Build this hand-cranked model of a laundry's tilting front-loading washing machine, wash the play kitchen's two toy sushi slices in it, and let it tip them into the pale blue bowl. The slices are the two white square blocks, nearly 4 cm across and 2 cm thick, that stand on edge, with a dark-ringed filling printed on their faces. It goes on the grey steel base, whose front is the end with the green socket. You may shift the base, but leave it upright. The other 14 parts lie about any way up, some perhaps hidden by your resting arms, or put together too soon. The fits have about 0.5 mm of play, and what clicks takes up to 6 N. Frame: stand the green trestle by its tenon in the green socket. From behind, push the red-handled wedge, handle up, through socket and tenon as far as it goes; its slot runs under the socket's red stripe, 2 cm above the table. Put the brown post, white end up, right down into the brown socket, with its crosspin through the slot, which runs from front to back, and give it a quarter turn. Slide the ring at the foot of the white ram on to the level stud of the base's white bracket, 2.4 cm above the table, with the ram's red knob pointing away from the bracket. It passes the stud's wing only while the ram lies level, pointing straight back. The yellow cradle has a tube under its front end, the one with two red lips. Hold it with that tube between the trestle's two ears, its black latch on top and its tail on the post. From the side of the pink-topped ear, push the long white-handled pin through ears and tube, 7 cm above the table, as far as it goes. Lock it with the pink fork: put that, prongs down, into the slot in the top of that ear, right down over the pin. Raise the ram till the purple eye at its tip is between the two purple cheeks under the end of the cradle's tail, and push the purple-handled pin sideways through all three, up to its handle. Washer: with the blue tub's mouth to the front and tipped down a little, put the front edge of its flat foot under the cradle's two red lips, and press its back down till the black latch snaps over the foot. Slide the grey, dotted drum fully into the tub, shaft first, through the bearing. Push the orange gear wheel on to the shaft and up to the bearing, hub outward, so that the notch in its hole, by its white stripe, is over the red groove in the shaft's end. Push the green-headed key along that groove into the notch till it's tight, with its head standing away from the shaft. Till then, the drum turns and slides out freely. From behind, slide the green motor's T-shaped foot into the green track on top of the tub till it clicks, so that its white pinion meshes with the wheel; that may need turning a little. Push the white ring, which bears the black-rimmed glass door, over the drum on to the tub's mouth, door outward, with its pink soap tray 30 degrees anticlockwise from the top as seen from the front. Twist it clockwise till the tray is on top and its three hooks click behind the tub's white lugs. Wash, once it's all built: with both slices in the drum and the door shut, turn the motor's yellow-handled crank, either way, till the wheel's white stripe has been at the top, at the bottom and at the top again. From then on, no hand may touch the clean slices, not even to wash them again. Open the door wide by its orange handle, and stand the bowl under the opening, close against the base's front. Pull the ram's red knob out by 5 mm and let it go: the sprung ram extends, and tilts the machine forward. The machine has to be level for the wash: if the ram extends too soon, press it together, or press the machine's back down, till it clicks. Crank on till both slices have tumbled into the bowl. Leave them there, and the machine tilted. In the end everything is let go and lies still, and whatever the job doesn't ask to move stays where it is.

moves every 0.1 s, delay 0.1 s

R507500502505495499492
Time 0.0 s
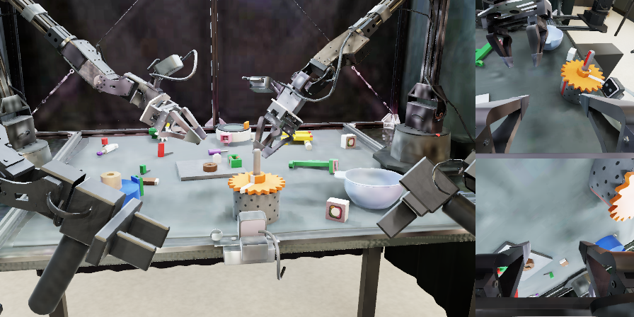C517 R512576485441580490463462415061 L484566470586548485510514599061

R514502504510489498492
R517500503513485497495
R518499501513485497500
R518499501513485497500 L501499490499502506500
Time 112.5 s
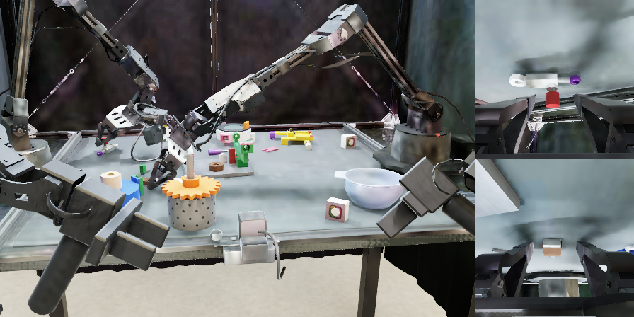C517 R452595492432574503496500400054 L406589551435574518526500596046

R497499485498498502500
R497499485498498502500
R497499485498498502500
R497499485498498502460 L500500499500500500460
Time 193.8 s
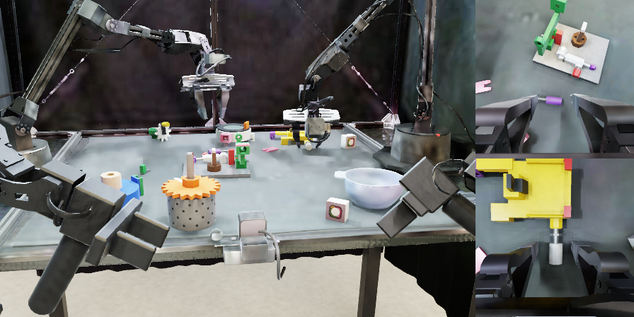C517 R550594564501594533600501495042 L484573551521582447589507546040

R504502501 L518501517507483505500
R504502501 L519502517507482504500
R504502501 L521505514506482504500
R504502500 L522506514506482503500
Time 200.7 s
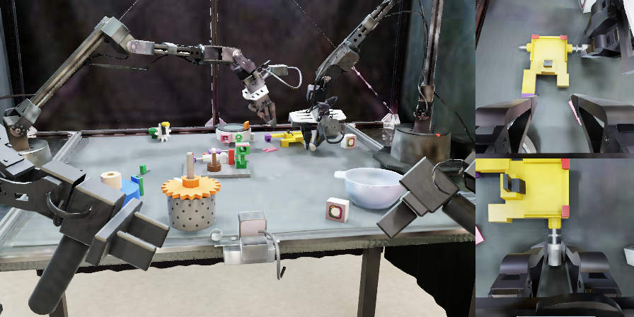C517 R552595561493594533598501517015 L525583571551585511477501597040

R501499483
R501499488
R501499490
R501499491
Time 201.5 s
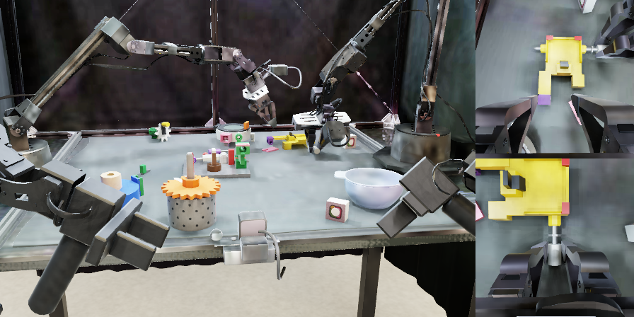C517 R553595554493594533598501518015 L525583571551585511477501597040

R500499492
R500499495
R499499497
R499499498
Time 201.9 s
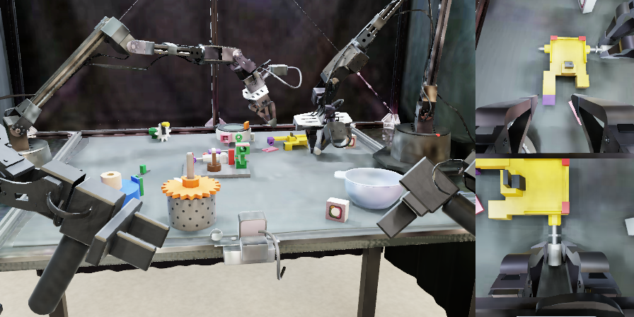C517 R554595552493594533598501518015 L525583571551585511477501597040

R499499498
R499499498
R499499498
R499499498
R498499498
R499499498
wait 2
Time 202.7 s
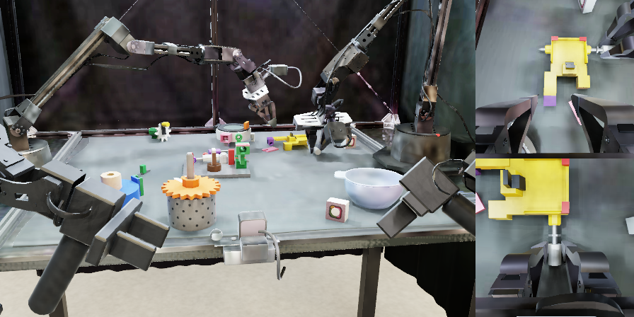C517 R553595552493594533598501518015 L525583571551585511477501597040

hold
L503509503
L506515507
L507520508
L507520507
L506517506
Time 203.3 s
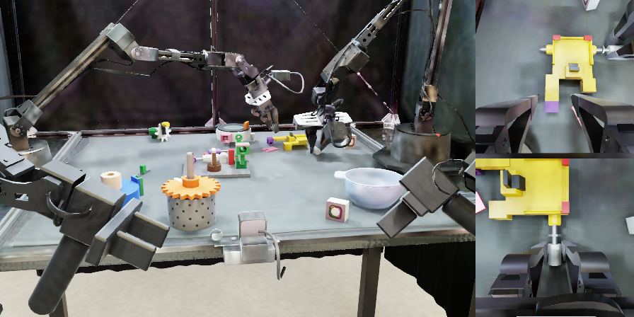C517 R553595552493594533598501518015 L528588572551585511477502597040

L506515506
L504509504
L503508503
L503506502
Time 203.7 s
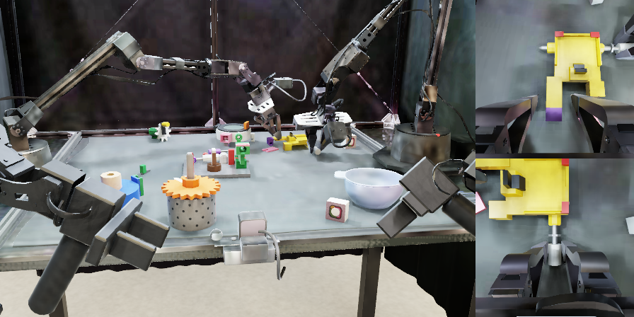C517 R553594552493594533598501519015 L529592573551585511477502597040

L503504502
L502504502
L502505502
L502506502
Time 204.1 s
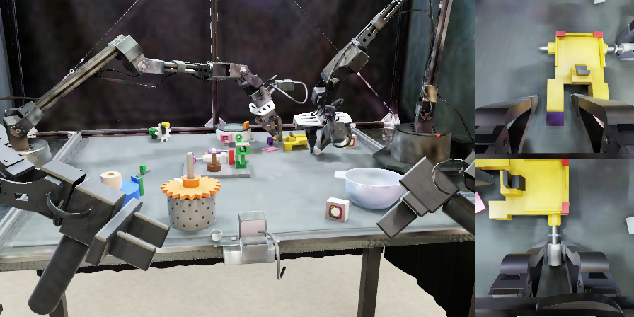C517 R553594552493594533598501519015 L530594574551585511477501597040

L503506501
L503505501
L503505501
L502502500
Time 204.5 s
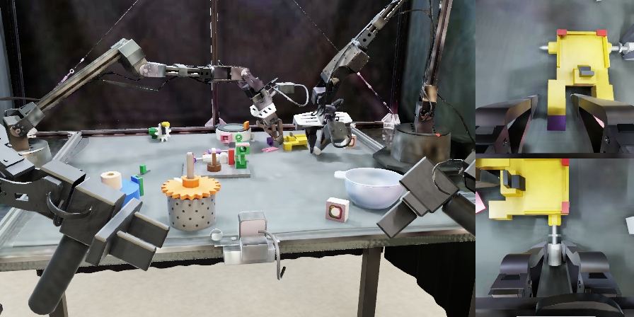C517 R553594552493594533598501519015 L531596574551585511477501597040

hold
hold
hold
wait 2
L500500500500499501460
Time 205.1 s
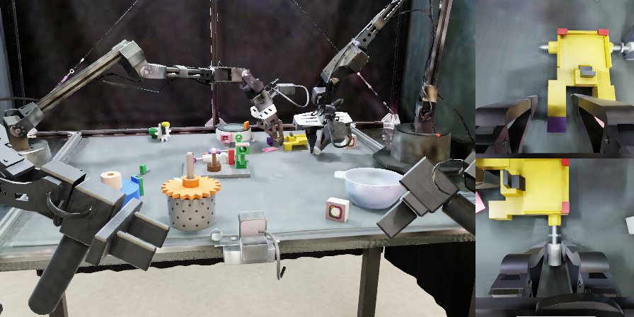C517 R553594552493594533598501519015 L531596574551585511477501597040

L500500500500500501460
L501501499500500501475
L500501500500500500484
L500500500500500500484
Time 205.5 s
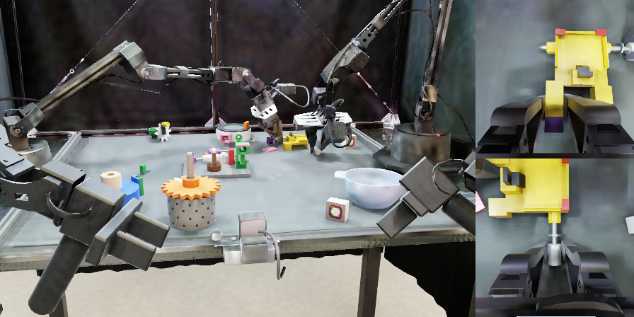C517 R553595552493594533598501519015 L531596574551586511476501597017

L500501500500500500484
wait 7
R502500494
R504500487
R504500483
R504500482
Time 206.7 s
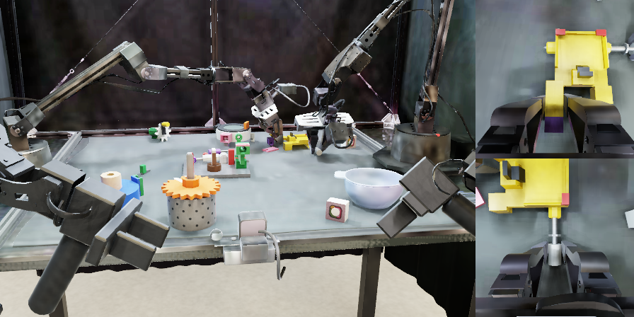C517 R554595549493594533598501518015 L531596574551585511476501597017

R504500482
R504500482
R504500482
R505500482
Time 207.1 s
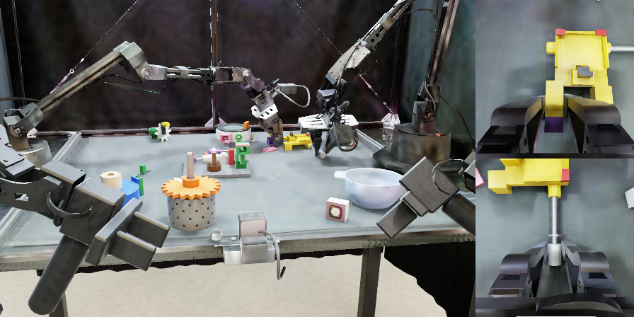C517 R556594542493594533598501518015 L532596574551585511476501597017

R504500482
R504500482
R504501482
R504501482
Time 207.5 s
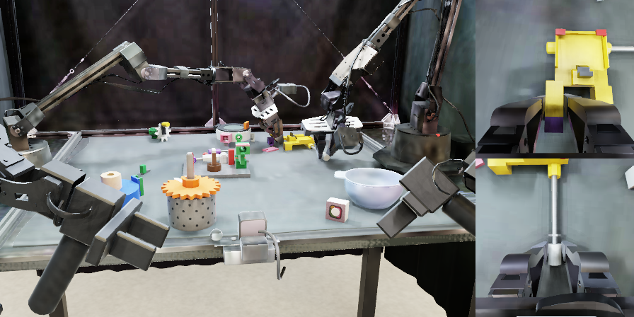C517 R557594537493594533598501518015 L532596574551585511476501597017

R504501482
R504500482
R503500488
R503500489
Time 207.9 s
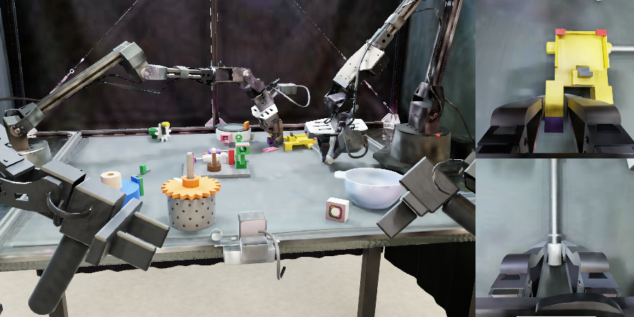C517 R558595531493594533598501519015 L532596574551585511476501597017

R503500489
R503500489
R502501493
R502501494
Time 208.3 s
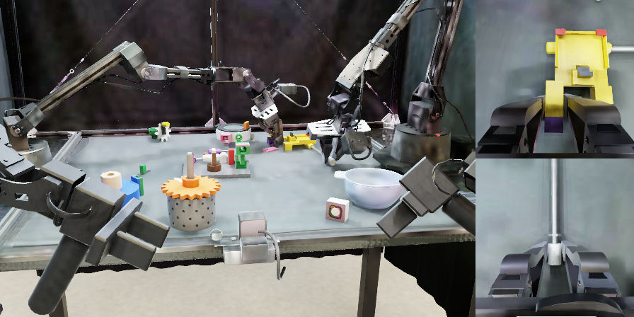C517 R559594527492594533598501519015 L532596574551585511476501597017

R503501493
R503501491
R503501491
R503501493
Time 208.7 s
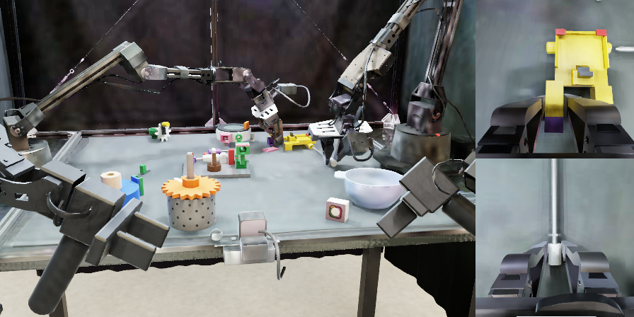C517 R559594525492594533598501519015 L532596574551585511476501597017

R501501496
hold
hold
R502501500
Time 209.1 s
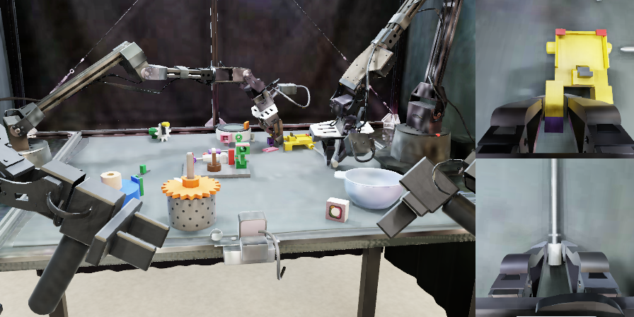C517 R560594524493594533598501519015 L532596574551585511476501597017

R502501500
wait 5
R499489499 L500488500
R498476499 L500474501500500499490
R487467486501497503490 L496459496
R475463473501495506490 L493444493502500497490
R471468466501494507490 L487444485503500498490
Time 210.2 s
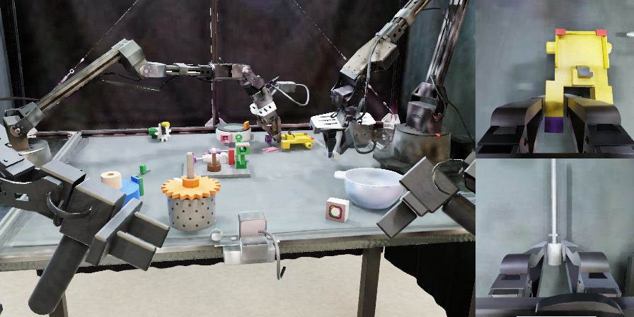C517 R559588522493593535598500520015 L529592572549587510477502597017

R471472466501495508490 L481456479
R472476468501496508490 L479465474502501500490
R471478468501497508490 L479469473501502500490
R471479467500497509490 L478472474501501501490
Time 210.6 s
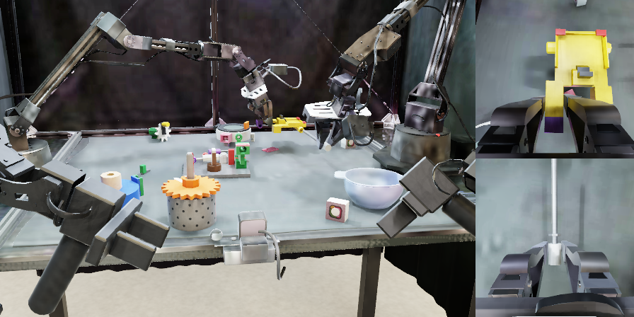C517 R551579511484592536597507525015 L522581565547587510477501597017

R470479467500498509490 L478473475502501501490
R470480466499499510490 L478475474
R470483466499500510490 L478477474501501500490
R470483466499500510490 L479479476501502500490
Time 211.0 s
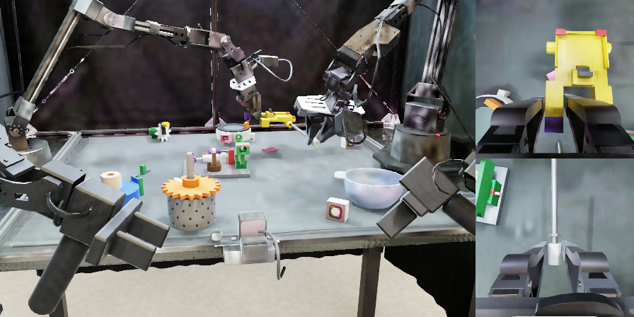C517 R542574500475590536595516526015 L513574556545589510479500598017

R470486466498501511490 L479482476
R469487464497502511490 L478484476503502499490
R473490468497501510490 L481487478503502498490
R472491467496501511490 L481489477503502497490
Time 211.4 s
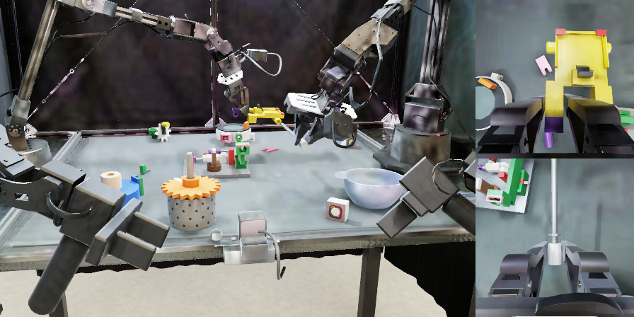C517 R533572489467587536594526524015 L505570547544589510481498598017

R470492466496502512490 L479491476503503497490
R474493471496502510490 L484493481502502498490
R474494470495502510490 L483494481502502497490
R472496467494503511490 L481495478503503497490
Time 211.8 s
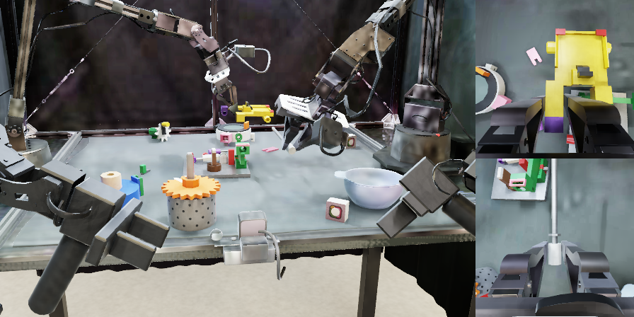C517 R526572479460584535591535520015 L498567539547588511484496599017

R478495475495502509490 L486496484502503498490
R479496474495502509490 L487498484502503498490
R476497473494503510490 L486500483502503498490
R474498470494503511490 L487500484503502498490
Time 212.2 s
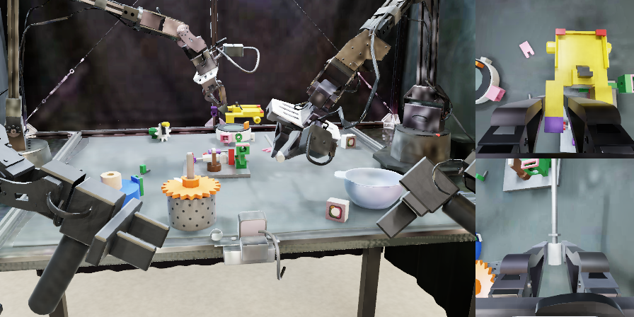C517 R520575471454582534589544514015 L492566533549586512486494599017

R475498470493502511490 L489501486502502499490
R478496475494502509490 L492501489502502499490
R482494479495501508490 L493501492
R484492483496501507490 L494503492
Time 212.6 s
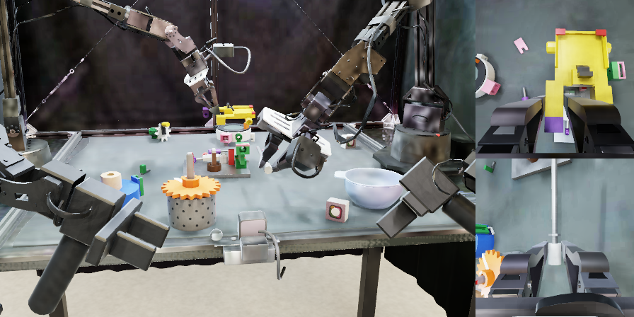C517 R513578464448579532585552509015 L488565528550585513489492599017

R486492484495501507490 L494505491501501499490
R487491486495501506490 L495506492
R487491488496501506490 L495506492
R487491489496501506490 L496513494
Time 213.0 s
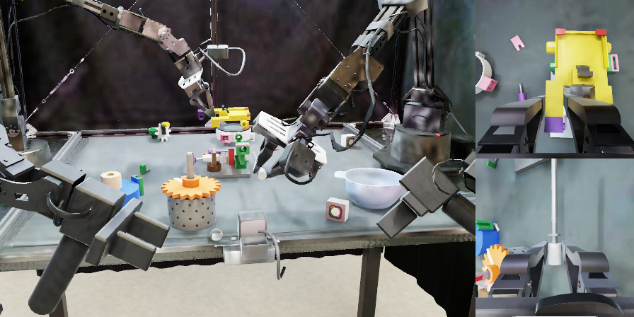C517 R511579460446578531583556506015 L485566525551585513490491599017

R488491490496501505490 L498518496500501501490
R490490490496500505490 L500516498
R491491495497500505490 L501514499
R491493499497500504490 L501514500
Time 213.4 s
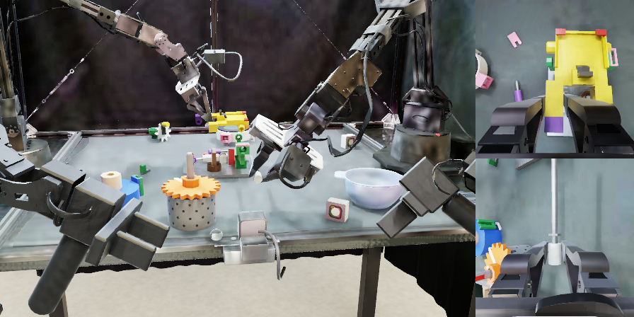C517 R509580458444577531581558504015 L484569524552584513490491599017

R492494502497500503490 L502513500
R493491504497500503490 L502513500
R493488507498501504490 L501512500
R492486507497501504490 L501511500
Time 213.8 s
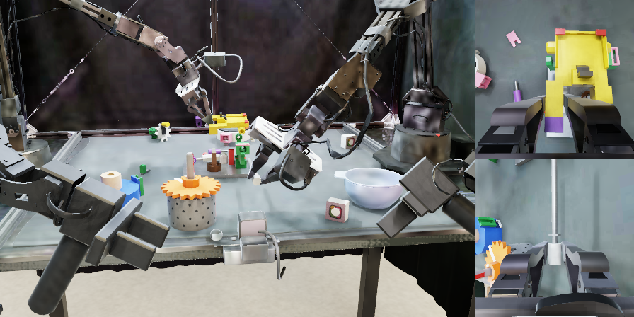C517 R508581458443576529581559504015 L484570524552584513490491599017

R493486506497501503490 L501509500500500501490
R493486506497501503490 L501506500
R493487504498501503490 L501506499
R493488503498500503490 L501506499
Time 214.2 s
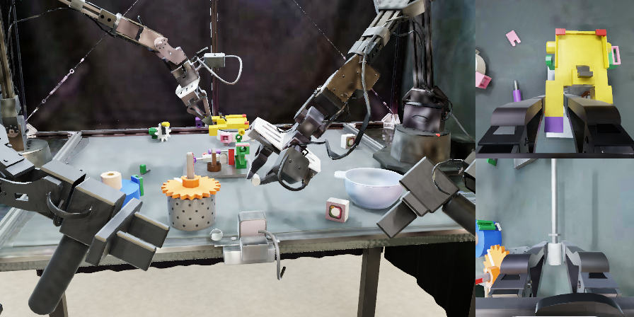C517 R508582460443577530581559504015 L484571524552584513490491599017

R493487502498500503490 L501506499
R493487501498501503490 L501506500
R494487502498501503490 L501506500
R493487502498501503490 L501506500
R493487502498501503490 L501506500
R493487502498501503490 L501506500
R493487502498501503490 L501506500
R493487502498501503490 L501506500
R493487502497501503490 L502506500
R493487502498501503490 L501506500
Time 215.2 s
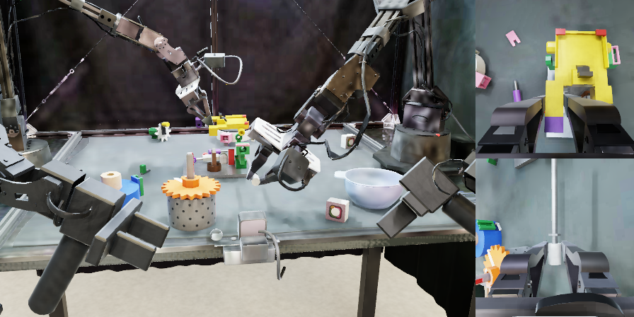C517 R508582460443576529581559504015 L484571524552584513490491599017

R494487501498501503490 L501504500
R495487500498500503490 L501504500
R495488499498500503490 L501504500
R495488499497500503490 L501504500
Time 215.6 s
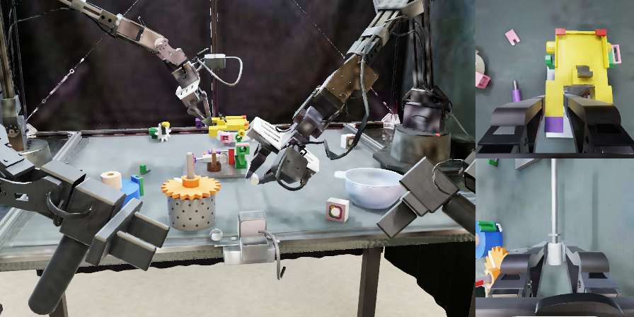C517 R507582460442576530580559504015 L484571524552584513490491599017

R496488500497501503490 L501503500
R496488500498501502490 L501503500
R496489500 L501502500
R496489500 L501502500
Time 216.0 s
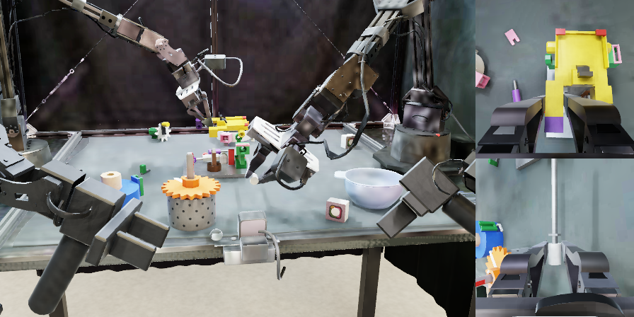C517 R507582460442576530580560503015 L484572524552585513490491599017

R495488499498500503490 L501502500
R495489499498500503490
R495489499498500502490
R496489499498500502490
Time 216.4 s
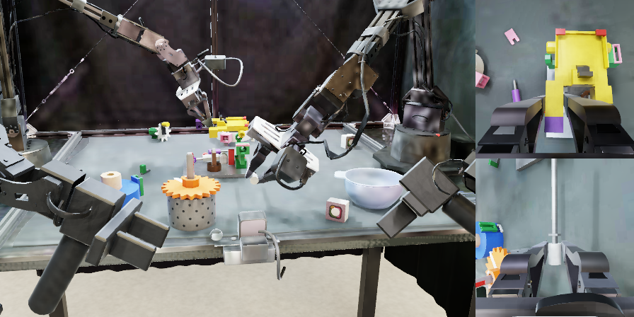C517 R507582460442576530580560503015 L484572524552585513490491599016

R496489500498500502490
R496489500
R495489499498500502490
R495489499498500502490
R496489500498500502490
R496489500498500502490 L500502500
R495489499498500502490 L499506500
R495489499498500502490 L499507499
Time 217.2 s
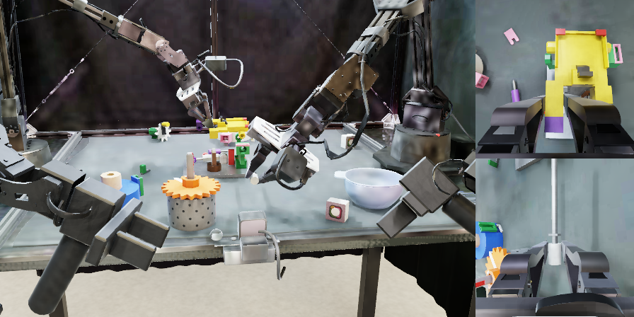C517 R507582460442576530580560503015 L485573524552584513490491599016

R496489500498500502490 L497508499
R496489500498500502490 L497507499499500501490
R495489499498500502490 L498506499
R495489499498500502490 L498506499
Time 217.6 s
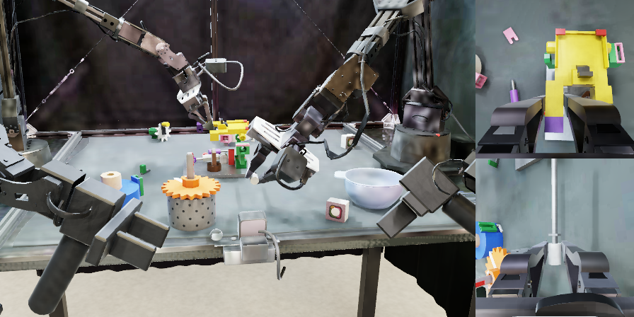C517 R507582460442576530580560503015 L485574524552584513489491599016

R495488499498500503490 L497506500
R495488500498500502490 L497506499
R495489499498500502490 L497506498
R495489499498500502490 L497504497
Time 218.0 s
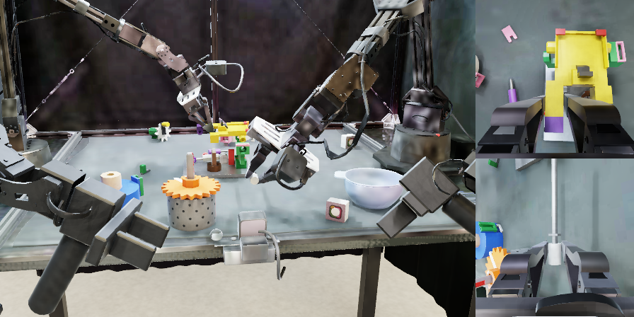C517 R507582460442576530580560503015 L484575524552585513489492599016

R495488500498500502490 L498502495
R495489499498500502490 L499502496498501500490
R495489499498500502490 L501502498497500500490
R495488499498500503490 L500502499496500500490
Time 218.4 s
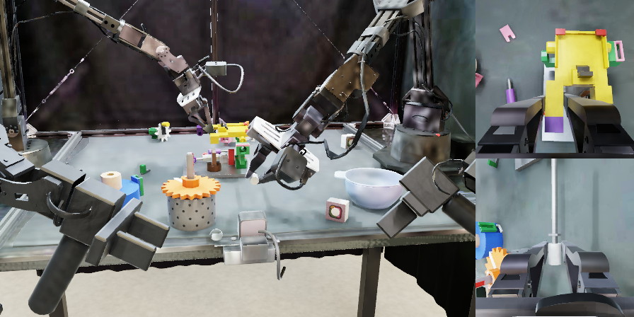C517 R507582460443576530580559503015 L485576523552585512489493599016

R495488500498500503490 L500503498496501500490
R495489499498500502490 L500502499496501500490
R496489499498500502490 L500502498496501500490
R496489500 L500502498496501500490
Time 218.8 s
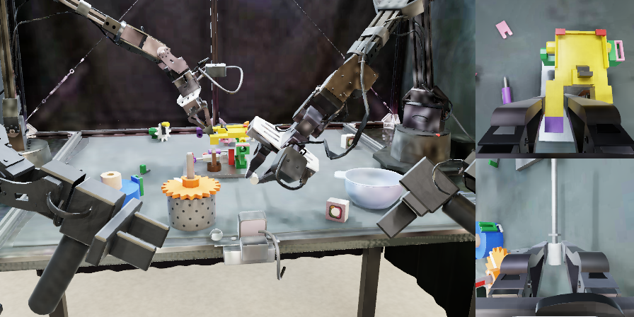C517 R507582460442576530580560503015 L484577523552585508488498599016

R495489499498500502490 L501501499496501500490
R495489500498500502490 L499503499497501500490
R496489500 L499504499
R495489500498500502490 L499504499499501501490
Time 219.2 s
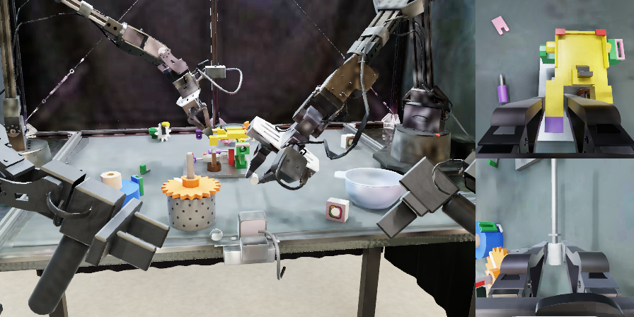C517 R507582460442576530580560503015 L484578523552585505488502599016

R495489500498500502490 L499502498
R495489500498500502490 L499500499500501500490
R496489499498500502490
R495489500498500502490
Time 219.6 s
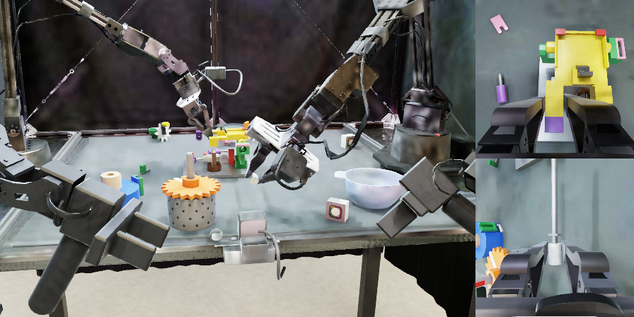C517 R507581460442576530580560503015 L484579523552585504488502599016

R497490499
R497491499
R497491499
R497492499
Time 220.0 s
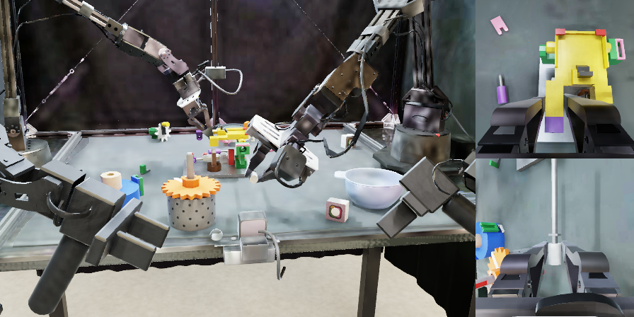C517 R507581461442576529580560503015 L484579523552585504489502599016

R496491499
R496491499
R497492499
R497492499
R497492499
R496491499
R497492499
R497490502 L500503499
R497488505498500502490 L498507500
R497489506 L499508500
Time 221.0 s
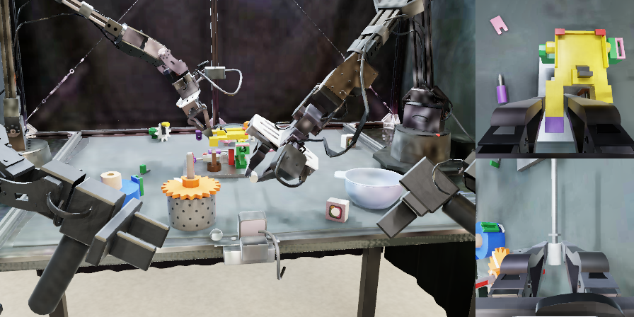C517 R507580461442576529580560502015 L484579523553585504489502599016

R498492508 L499508500
R498495508 L500506501
R497495508 L502504501500500500490
R497494507 L502504500
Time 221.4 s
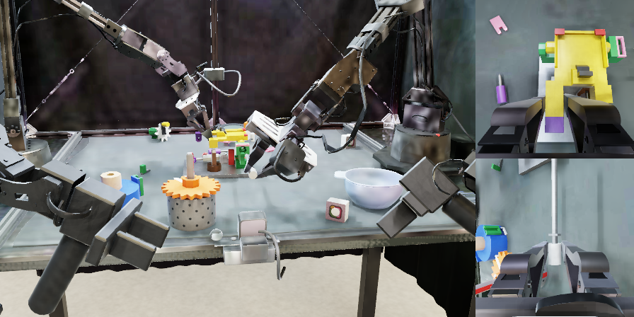C517 R507580463442576528580560502015 L484579523553585504490501599016

R498494507 L501504500
R498495507 L501504501
R498495506 L501504501
R498496504 L501504501
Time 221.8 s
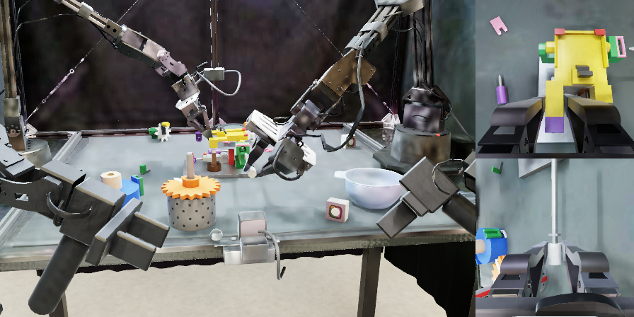C517 R506580465442576528580560502015 L484579523553584504490501599016

R498496502 L501504500
R498495501 L501504500
R498495501 L501504500
R498495501 L501503501
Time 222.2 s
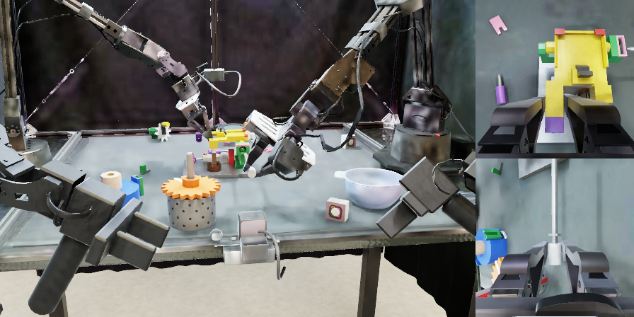C517 R506580465441576528580560502015 L484580523553585504490502599016

R498495501
R498495501
R498495501
R499498501
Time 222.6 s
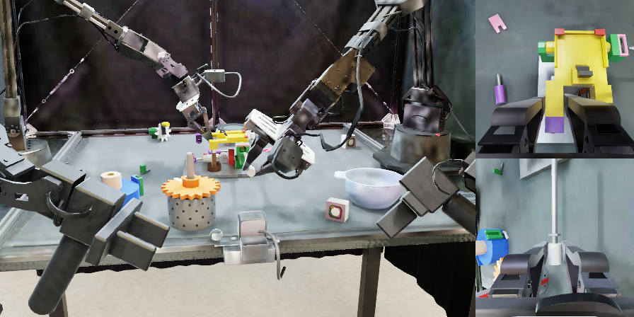C517 R506579465441576528579561502015 L484581523553585504490502599016

hold
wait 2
R500498502502500502490
R500497504503499503490
R500497505502499503490
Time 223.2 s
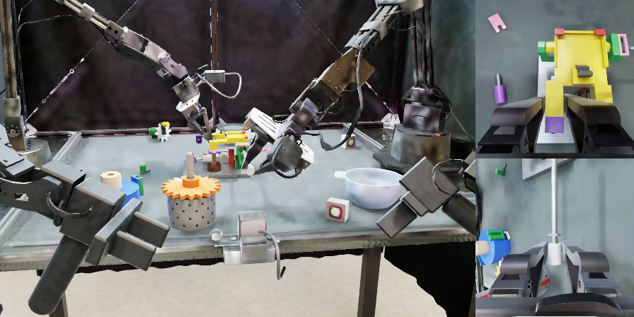C517 R505579466440575529578562503015 L484581523553585504490502599016

R501498504
R500499504
R500500505
R500501506
